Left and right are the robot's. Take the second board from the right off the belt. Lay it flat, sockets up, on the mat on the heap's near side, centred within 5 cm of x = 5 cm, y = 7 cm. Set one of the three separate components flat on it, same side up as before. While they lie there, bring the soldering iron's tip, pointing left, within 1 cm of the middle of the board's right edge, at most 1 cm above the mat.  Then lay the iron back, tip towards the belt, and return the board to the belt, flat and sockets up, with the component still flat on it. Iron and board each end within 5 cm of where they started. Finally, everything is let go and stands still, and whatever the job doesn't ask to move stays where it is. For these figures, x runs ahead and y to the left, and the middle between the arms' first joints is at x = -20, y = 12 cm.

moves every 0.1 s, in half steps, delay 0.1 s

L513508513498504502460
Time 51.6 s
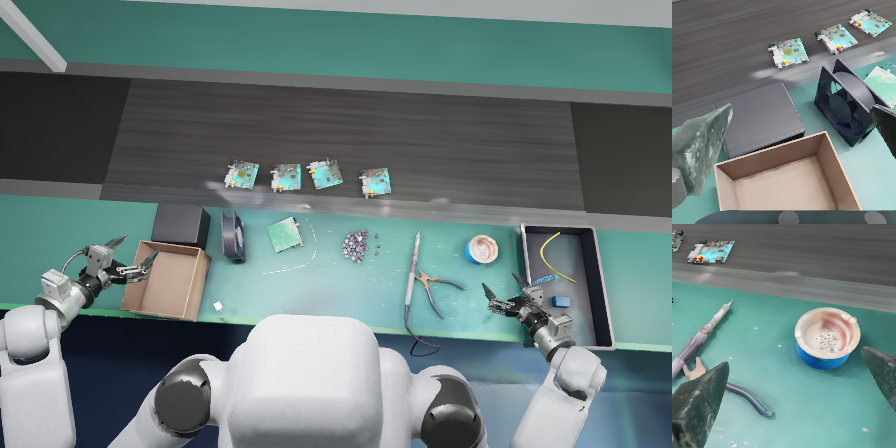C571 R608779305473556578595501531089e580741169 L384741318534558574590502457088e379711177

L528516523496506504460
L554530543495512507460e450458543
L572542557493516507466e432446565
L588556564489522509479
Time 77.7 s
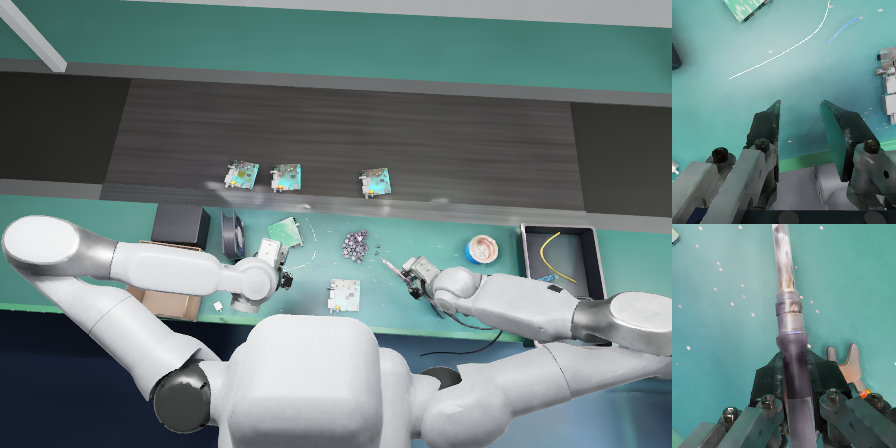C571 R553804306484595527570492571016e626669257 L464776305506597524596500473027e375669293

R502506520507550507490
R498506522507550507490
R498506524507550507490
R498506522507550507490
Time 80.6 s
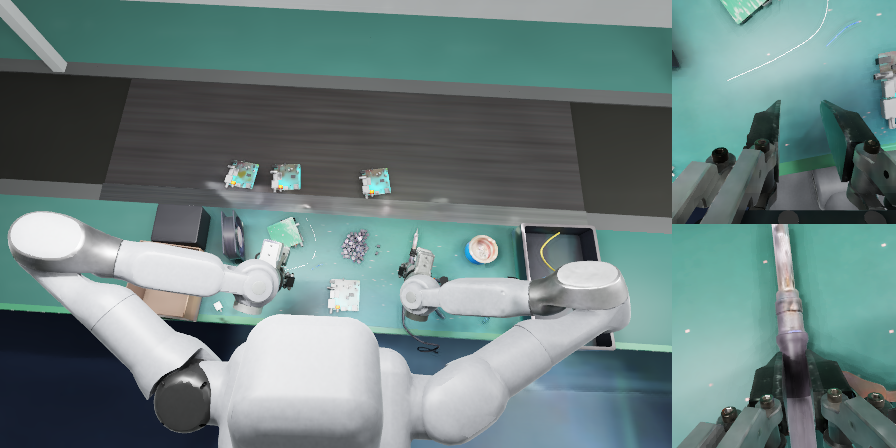C571 R558816321511588546598499480021e620690276 L466778305506596526597501475027e380670298

L573558469506488499500
R500484498 L587570462504488500500
R500468498 L593574461504486498500
R508438499 L589570465506486497500
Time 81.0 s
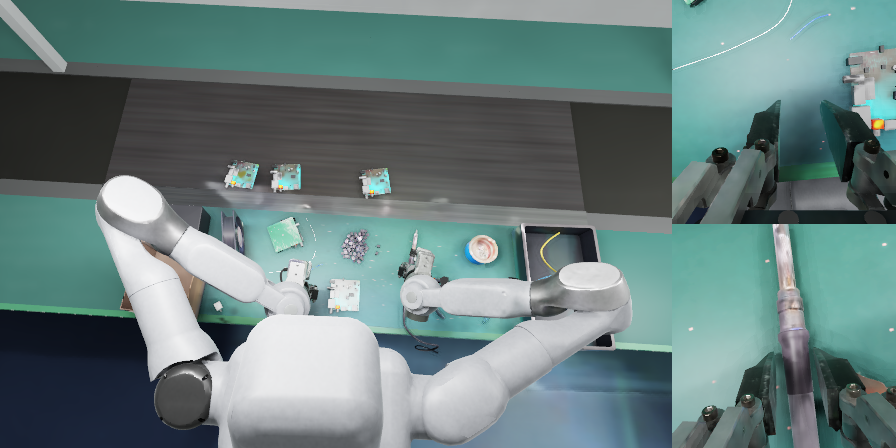C571 R557814321510589545598499480028e621690274 L481789299504595531599501484027e404680316

R506452501 L550542479502492500500
R502478504 L513516493
L498502502
hold
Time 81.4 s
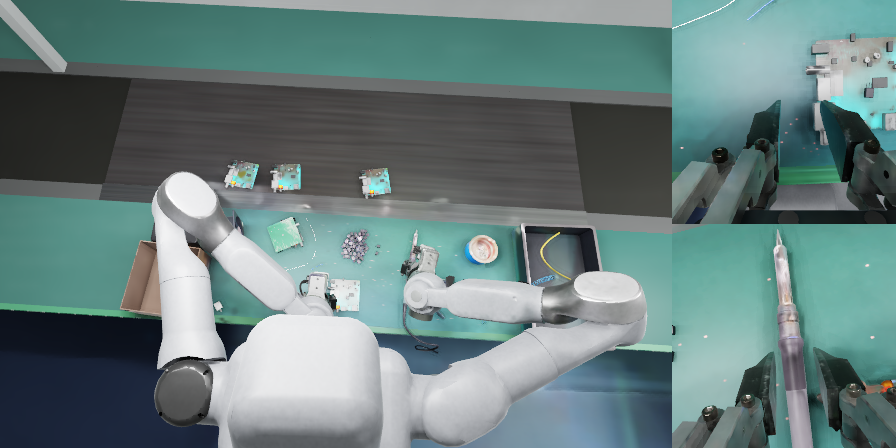C571 R558807321510588546598500480028e623686270 L490796296503594533599501488027e423690323

hold
L514512497502496500500
L514512497
L506508497
L498502500
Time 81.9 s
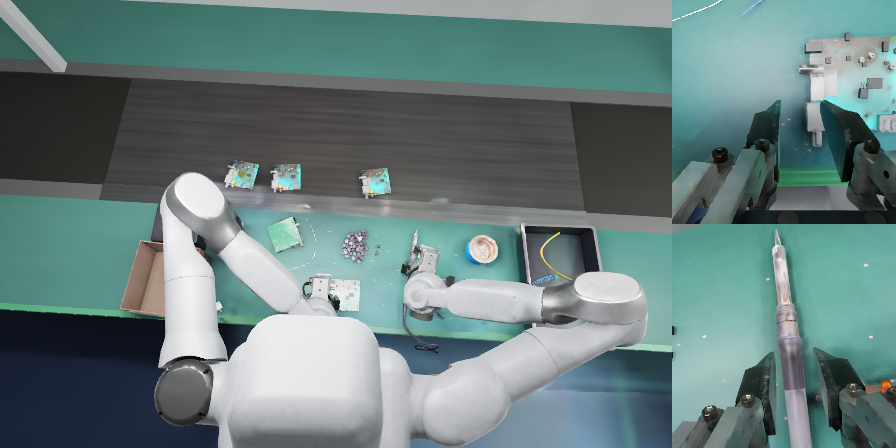C571 R558807321510588546598499480028e623686270 L492797295503594533600500490027e426692323

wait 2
R502484500 L506516501
R502468500 L512530503500498500500
R522454498 L520550504498494500500
R540448496 L527562506498494500500
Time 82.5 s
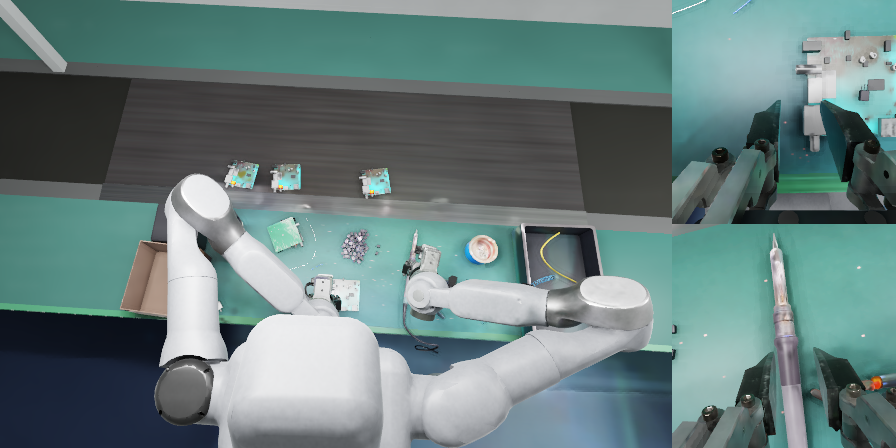C571 R559803320510589545598499480028e625685265 L493802296503594533600500491027e428695324

R536462499 L519546506
R540466498 L507534507
R552466493 L505532510
R544472494 L503526506500498500500
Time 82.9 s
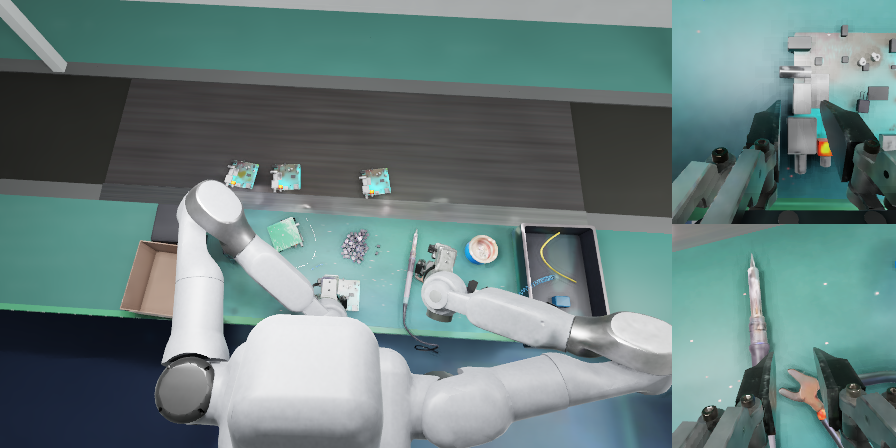C571 R568796318510589545598499481028e630684248 L497810297502594533600500493027e431701323

R530478497 L501518506
R526480498 L501516506
R518486502 L500512504500500500473
R507492507 L498504502500500500473
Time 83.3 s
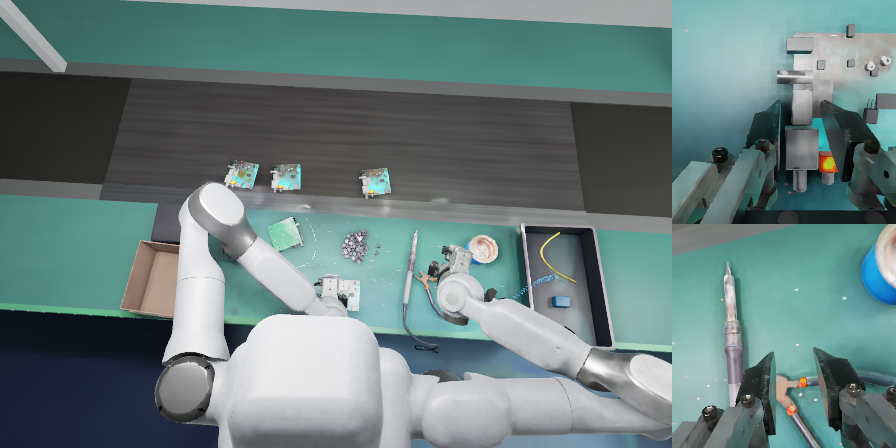C571 R574792316510589545598499480028e632687232 L497814298502594533600500494023e431703323

R501496506 L500500500500500500482
R500496504 L500500500500500500486
R500498504 L500500500500500500486
R500498504 L500500500500500500486
R500498504 L500484502
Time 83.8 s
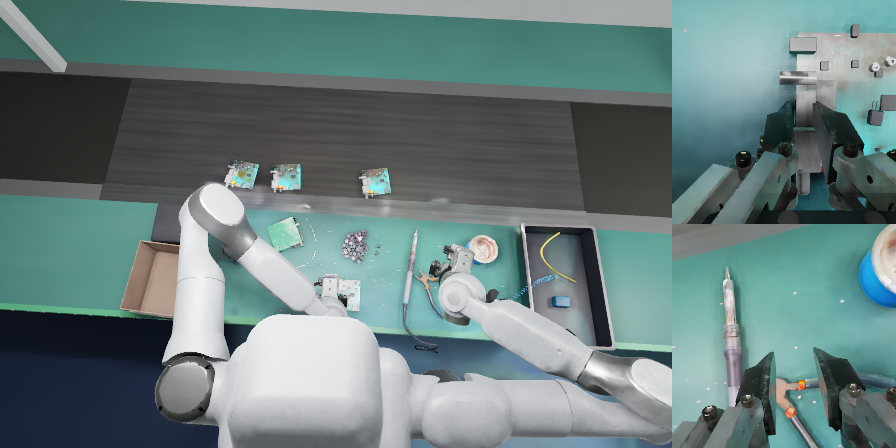C571 R574792317510589545598499479028e633688231 L497815298502594533600500494015e431703323

L500472502
L502468504
L502480502
L502482502
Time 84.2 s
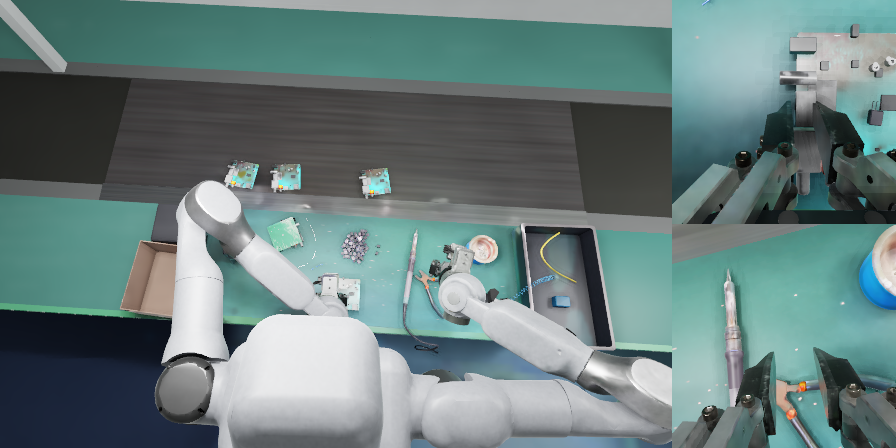C571 R574792317510588546598499480028e633688231 L497811298502594533600500494015e431701323

L502482502
L502484504
L502486502
L500488502
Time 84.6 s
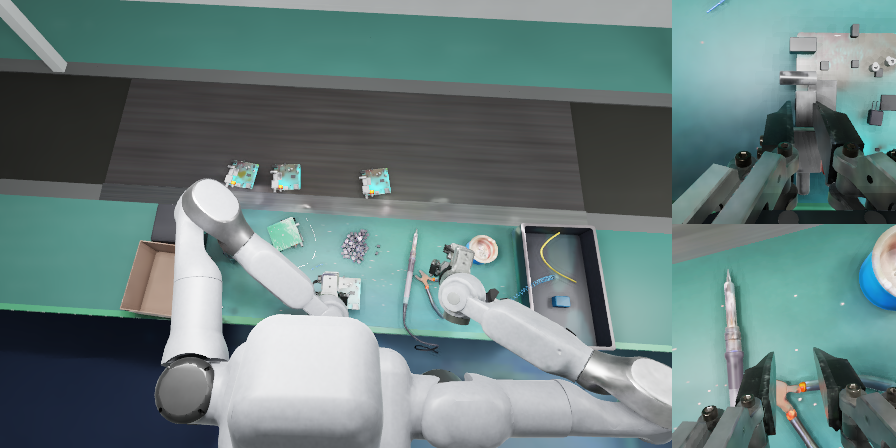C571 R574792317510588546598499480028e633688231 L497808299502594533600500494015e430699324

L502488502
L500488502
L502488502
L502492502
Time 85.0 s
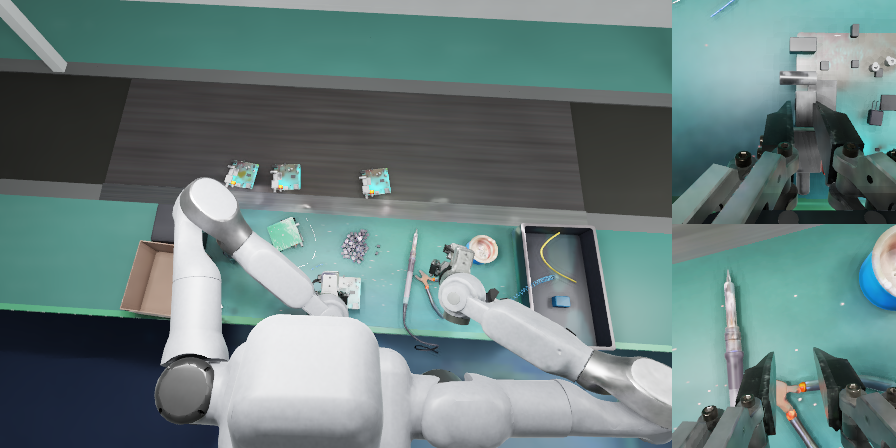C571 R574792317510588546598499480028e633688231 L497806299502594533600500494015e429698324

L502496502
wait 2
L500496520500506500490
L498492538500514500490
L495488577502524500490
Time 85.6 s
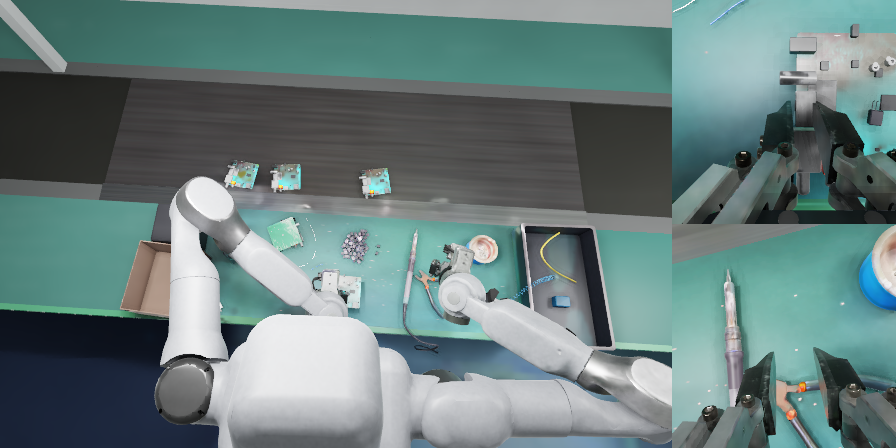C571 R574792317510588546598499480028e633688231 L497805301503595532600500490015e427696323

L494488601502532500490
L486490624502532500490
L484494630502534502490
L483496636502534502490
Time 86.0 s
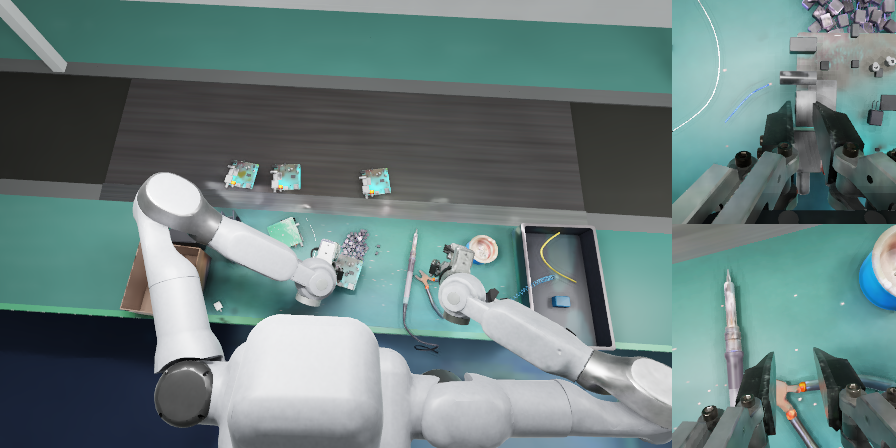C571 R574792317510588546598499480028e633688231 L497803317511595530595499469015e415687321

L485498636502534502490e460470482
L481500638504532502490e471482487
L483500636502532500490
L481500636502534500490
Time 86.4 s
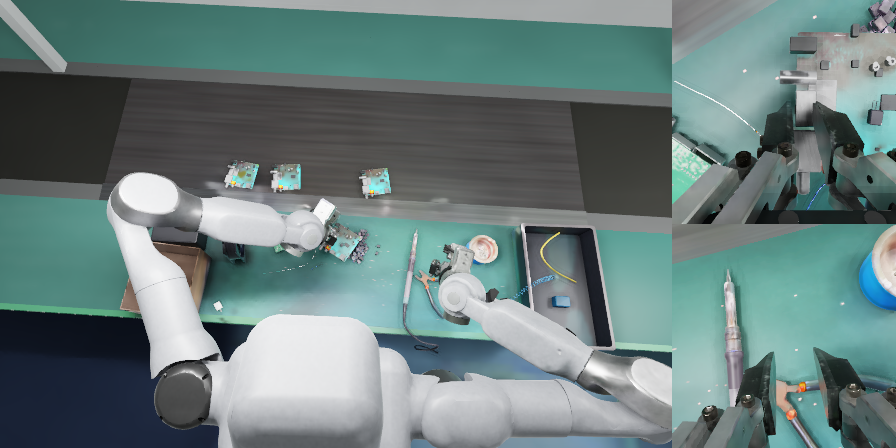C571 R574792317510588546598499480028e633688231 L496803345520595526580499440015e407680318

L479500641502532502490
L479502639502532502490e546478514
L483500640502534502490e564480518
L475498643504534504490
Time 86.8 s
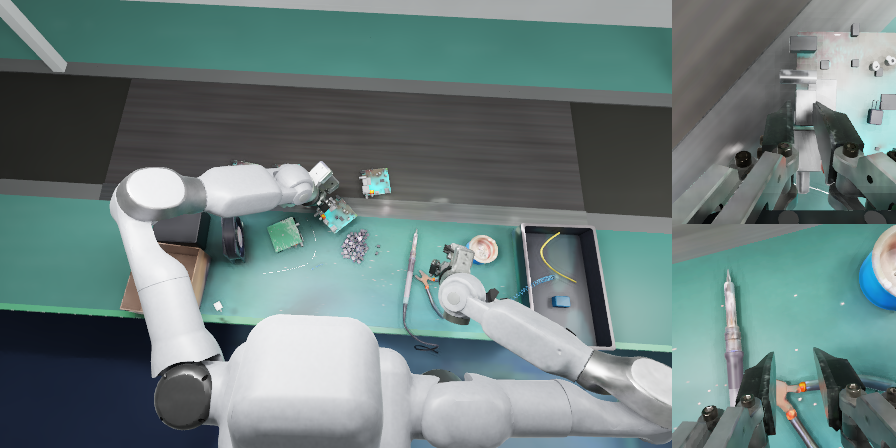C571 R574792317510588546598499480028e633688231 L495803366527594520563498423015e410677319

L476498645504532502490
L479502641502532502490
L477502643504532502490
L479524620504522502490
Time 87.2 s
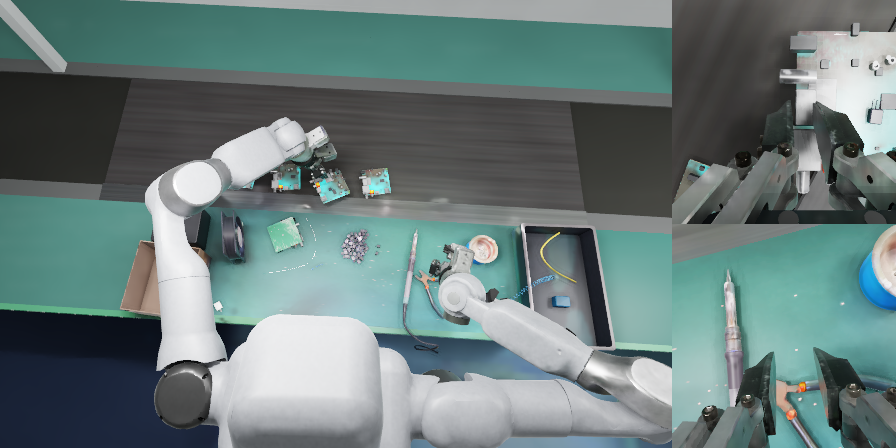C571 R574792317510588546598499480028e633688231 L493803394532594510536498407015e427683323

L477550597504512504490
L485562554504506502490
L487556533
L487536515
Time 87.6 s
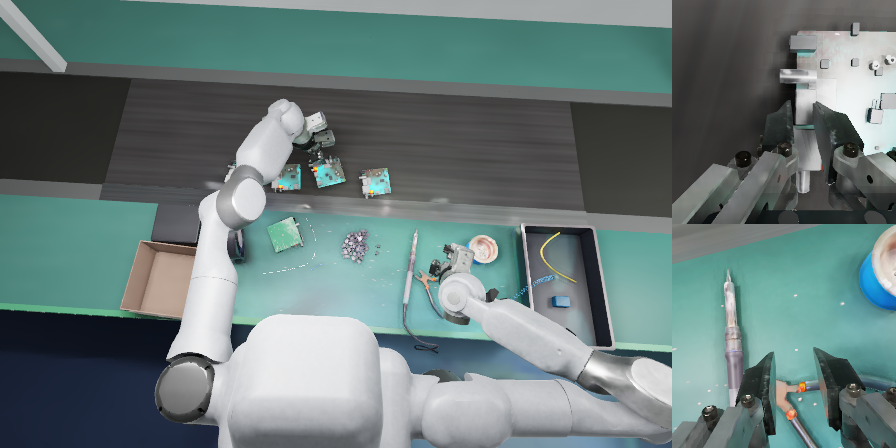C571 R574792317510588546598499480028e633688231 L490812409532594509526500403015e443703323

L506522503
L512508501
L510502501
L510502499
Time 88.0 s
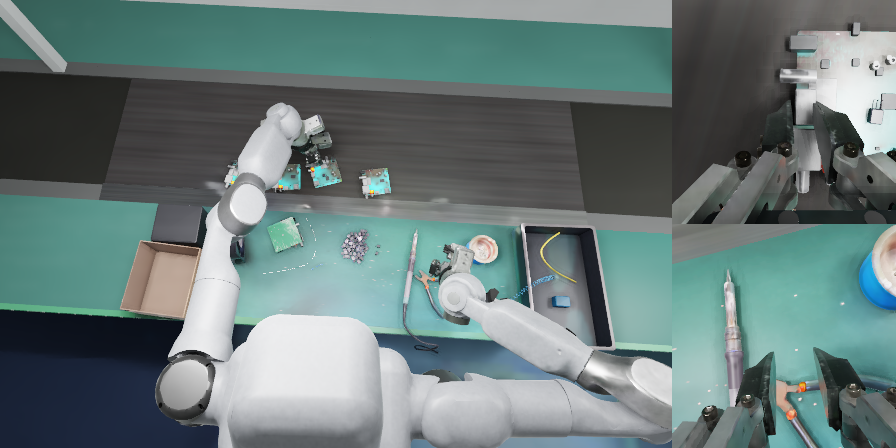C571 R574792317510588546598499480028e633688231 L489816410531594510527501404015e444711322

L508502497
L508502497
L508502497
L506502497
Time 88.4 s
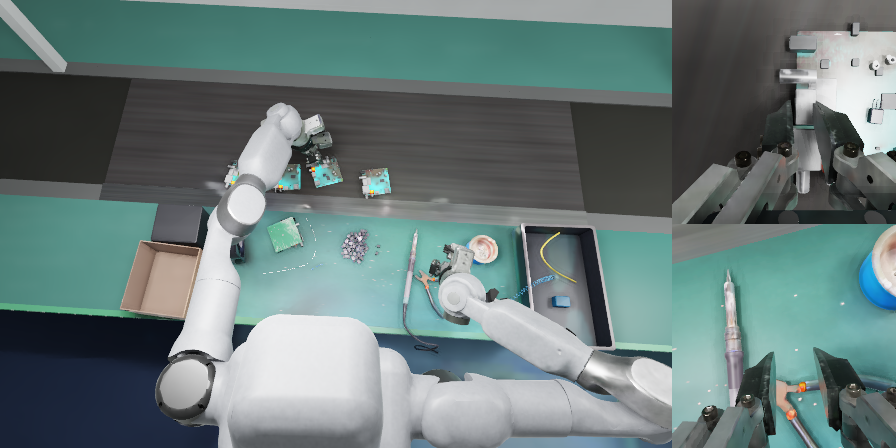C571 R574792317510588546598499480028e633688231 L489816410532594510527501404015e444712322

hold
hold
hold
L500502498500500500514
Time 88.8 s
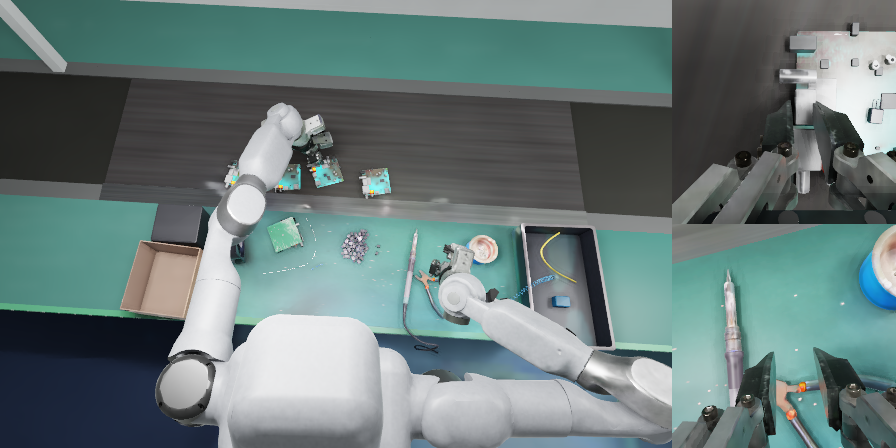C571 R574792317510588546598499479028e633688231 L490816410532594510527501404015e444712321

L500502498500500500514
L500502498500500500512
L498500500500500500506
hold
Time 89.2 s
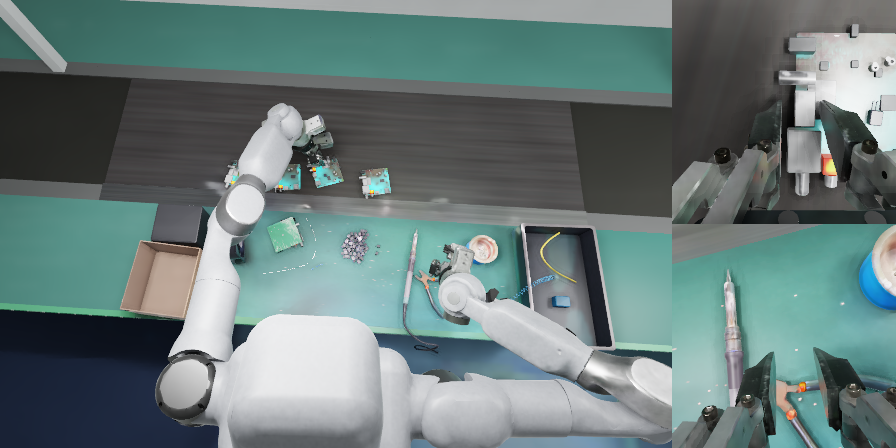C571 R574792317510588546598499479028e633688231 L490816410532594510527501404026e444712322

hold
hold
L498480500
L500458500
L496420502
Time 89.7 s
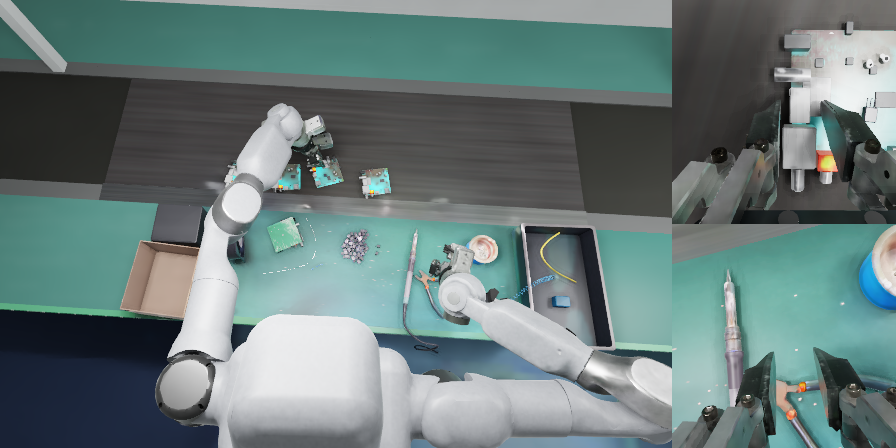C571 R574792317510588546598499479028e633688231 L490816409532594510527501404028e442711322

L492398503
L488412501
L490438497
L496472496
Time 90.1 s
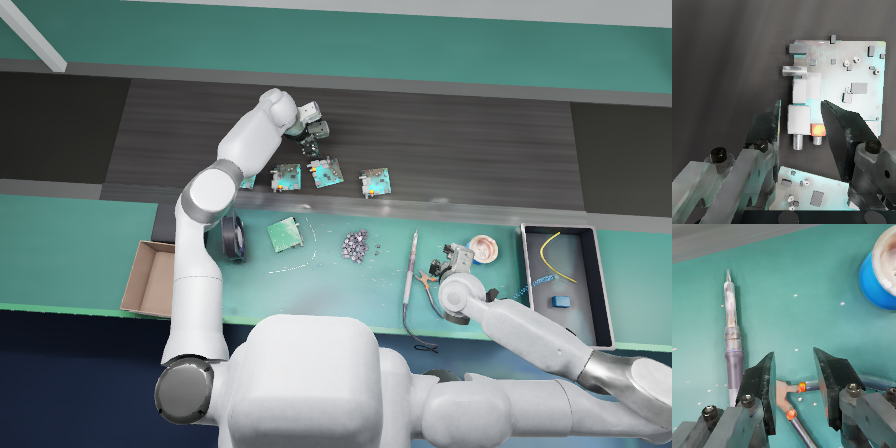C571 R574792317510588546598499479028e633688231 L487799409532594510527501404028e431697324

L498486502
L500494502
L500496504
L499494506
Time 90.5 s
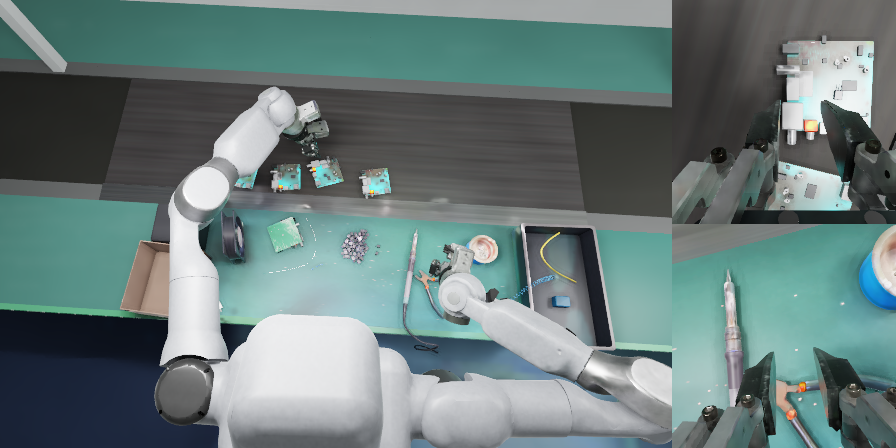C571 R574792317510588546598499479028e633688231 L487797408532594509526501404028e428694324

L497494506
L498496504
hold
hold
